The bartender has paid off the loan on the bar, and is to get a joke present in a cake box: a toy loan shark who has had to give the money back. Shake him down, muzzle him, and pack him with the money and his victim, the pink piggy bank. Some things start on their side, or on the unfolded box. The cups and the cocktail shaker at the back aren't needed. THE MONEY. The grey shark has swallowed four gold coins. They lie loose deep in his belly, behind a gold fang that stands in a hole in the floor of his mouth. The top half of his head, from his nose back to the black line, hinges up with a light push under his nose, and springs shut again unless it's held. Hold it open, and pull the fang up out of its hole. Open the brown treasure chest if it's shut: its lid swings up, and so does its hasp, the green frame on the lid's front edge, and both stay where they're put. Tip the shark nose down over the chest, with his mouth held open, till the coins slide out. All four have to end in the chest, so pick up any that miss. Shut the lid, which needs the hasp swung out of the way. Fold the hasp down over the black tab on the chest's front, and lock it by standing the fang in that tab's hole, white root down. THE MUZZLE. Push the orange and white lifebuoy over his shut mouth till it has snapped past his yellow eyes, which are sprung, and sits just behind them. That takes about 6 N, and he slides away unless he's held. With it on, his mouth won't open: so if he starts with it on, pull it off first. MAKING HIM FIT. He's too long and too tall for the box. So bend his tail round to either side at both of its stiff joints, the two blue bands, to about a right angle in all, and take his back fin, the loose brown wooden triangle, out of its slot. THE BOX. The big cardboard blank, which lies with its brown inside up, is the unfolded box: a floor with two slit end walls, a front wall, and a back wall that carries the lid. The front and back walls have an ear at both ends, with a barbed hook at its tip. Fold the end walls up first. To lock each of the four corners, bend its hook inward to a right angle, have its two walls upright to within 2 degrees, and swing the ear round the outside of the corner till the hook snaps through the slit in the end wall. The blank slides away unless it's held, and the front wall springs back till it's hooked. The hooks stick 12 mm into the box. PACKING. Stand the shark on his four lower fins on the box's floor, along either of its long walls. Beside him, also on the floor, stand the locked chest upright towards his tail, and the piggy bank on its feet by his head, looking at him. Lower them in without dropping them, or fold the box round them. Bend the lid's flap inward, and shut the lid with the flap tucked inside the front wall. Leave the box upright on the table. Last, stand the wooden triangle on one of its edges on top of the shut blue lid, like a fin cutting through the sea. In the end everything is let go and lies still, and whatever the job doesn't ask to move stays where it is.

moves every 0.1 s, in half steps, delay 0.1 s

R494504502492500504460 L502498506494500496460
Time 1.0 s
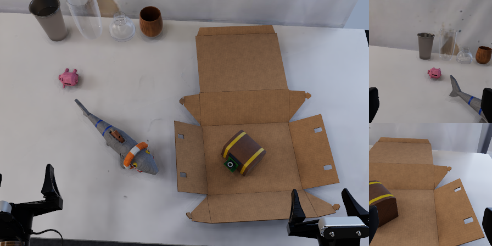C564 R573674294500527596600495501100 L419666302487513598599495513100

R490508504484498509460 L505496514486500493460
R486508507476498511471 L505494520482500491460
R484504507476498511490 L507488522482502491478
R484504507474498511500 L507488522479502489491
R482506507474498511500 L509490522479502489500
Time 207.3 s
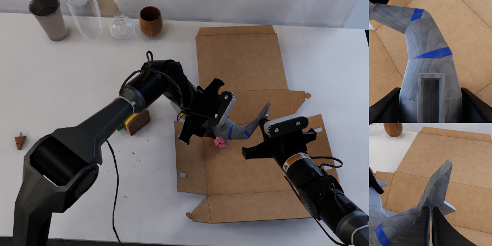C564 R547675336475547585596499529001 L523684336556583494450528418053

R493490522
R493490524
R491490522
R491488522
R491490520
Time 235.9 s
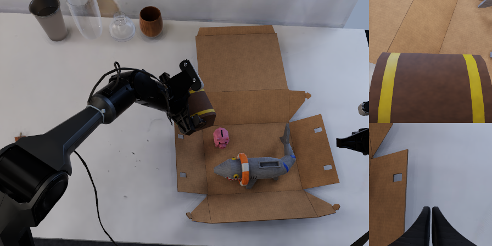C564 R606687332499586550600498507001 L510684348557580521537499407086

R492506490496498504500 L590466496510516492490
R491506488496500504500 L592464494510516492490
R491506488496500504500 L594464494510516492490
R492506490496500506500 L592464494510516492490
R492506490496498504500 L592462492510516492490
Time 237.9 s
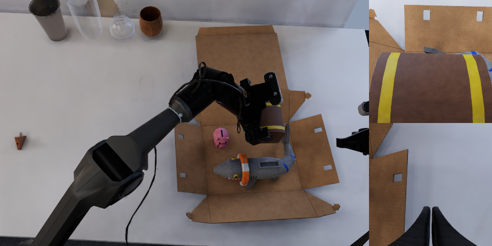C564 R606687332499586550600498507001 L552686340563578503506499400086

R492506490496500504500 L512458505508498490490
R492506490496500504500 L512458505508498490490
R491506488496500506500 L512458507508498490490
R491506488496500504500 L512458507508498490490
R491506488496500504500 L512458505508498490490
R492506490496500506500 L512456507508498490490
R492506490496500504500 L512458507508498490490
R491506488496500504500 L512456505508498490490
R491506488496500504500 L512456505508498490490
R492506490496498504500 L512456505508498490490
R492506490496498504500 L512456505508498490490
R491506488496500504500 L512456505508498490490
R491506488496500504500 L512458505508498492490
R491506488496500506500 L510464506508498492490
R492506490496500504500 L508472504506498494490
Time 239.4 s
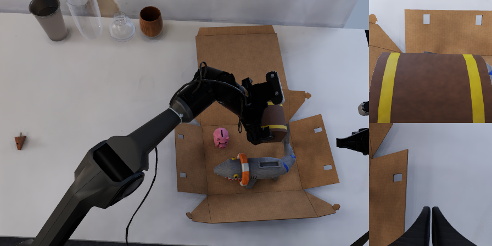C564 R606687332499586550600498507001 L553684340564577504506500400086

R491506488496500504500 L504482504
R491506488496500506500 L502488504
R492506490496500504500 L502488504
R492506490496500504500 L502488504
R491506488496500506500 L502488504
R491506488496498504500 L502488504
R491506488496500504500 L502488504
R492506490496500504500 L502488504
R492506490496500506500 L502506504500498500490
R491506488496500504500 L502526502496498500490
R491506488496500504500 L506550502
R492506490496500506500 L508574502
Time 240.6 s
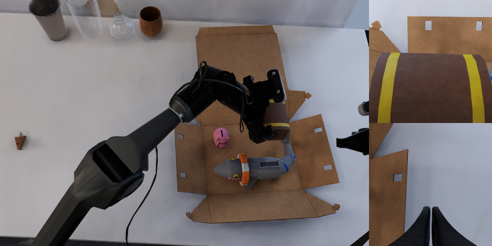C564 R606687332499586550600498507001 L554683341565576505507501400086

R492506490496498504500 L510586502
R491506488496500504500 L510584500
R491506488496500504500 L508568498
R492506490496500506500 L508554498
R492506490496500504500 L506546498
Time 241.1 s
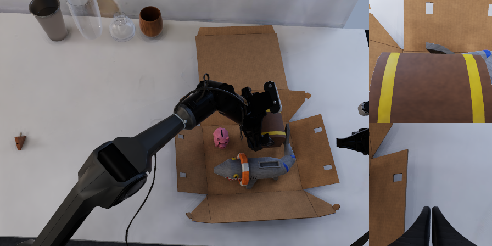C564 R606687332499586550600498507001 L556696341565576505507500400086

R491506488496500504500 L506542498
R491506488496500506500 L504538498
R492506490496498504500 L502536498
R491506488496500504500 L500534496
R491506488496500504500 L500534496
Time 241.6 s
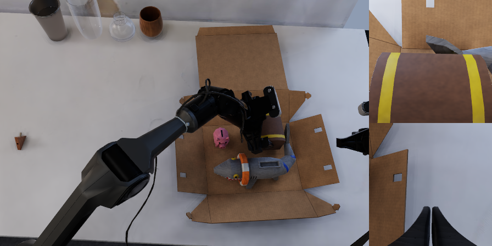C564 R606687332499586550600498507001 L557701341565575505507501400086

R492506490496500506500 L502534496
R492506490496500504500 L502534496
R491506488496500504500 L500528496
R492506490496500506500 L500522496
R492506490496498504500 L498518496
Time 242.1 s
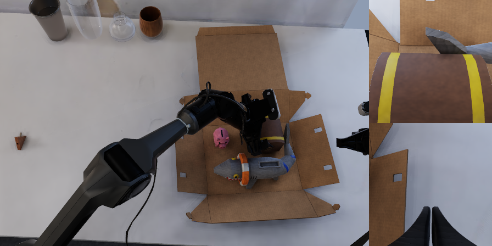C564 R606687332499586550600498507001 L557704341565575505507500400086

R491506488496500504500 L498516496
R491506488496500504500 L500516496
R492506490496500506500 L498516496
R492506490496500504500 L498516496
R491506488496500504500 L498516496
R492506490496500506500 L498514496
R492506490496498504500 L498516496
R491506488496500504500 L498516494
R491506488496500506500 L498516496
R492506490496500506500 L498516496
R492506490496500504500 L498514496
R491506488496500504500 L498514496
R491506488496500506500 L498514494
R492506490496500504500 L498514496
R492506490496500504500 L498516496
R491506488496500506500 L498514496
R491506488496498504500 L498514496
R492506490496498504500 L498516494
R492506490496500504500 L498514496
R492506490496500504500 L498514496
R491506488496500506500 L498514496
R491506488496500504500 L498514496
R492506490496500504500 L498518494
R492506490496500506500 L496522492
R491506488496498504500 L494526490
R491506488496498504500 L494524490
R492506490496500504500 L496520490
R492506490496500504500 L496520490
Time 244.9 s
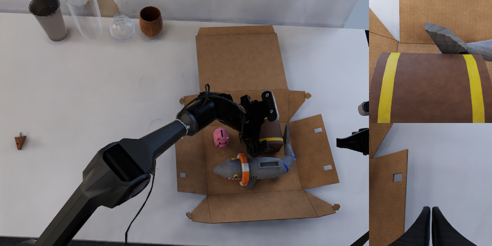C564 R606687332499586550600498507001 L557705341566575506508501400086

R492506490496500506500 L496522490496502504514
R492506490496500504500 L496522492496502504509
R491506488496500504500 L496520490496502504505
R492506490496500506500 L494520492496502504500
R492506490496498504500 L494522490496502504500
